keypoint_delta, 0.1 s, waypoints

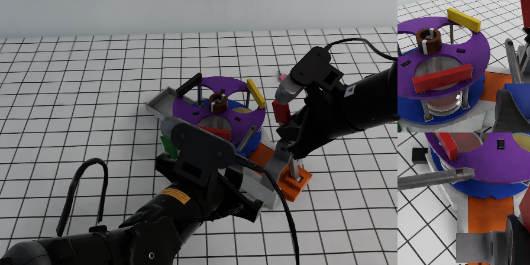R 125 421 349, -48 79 38, 63 1 78, 12. L 37 410 285, 50 40 77, 84 -1 -54, 24. Camera 581, -2 77 63, 100 2 0

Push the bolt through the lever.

R500499500505501506496500494 L512515488491515495533514472
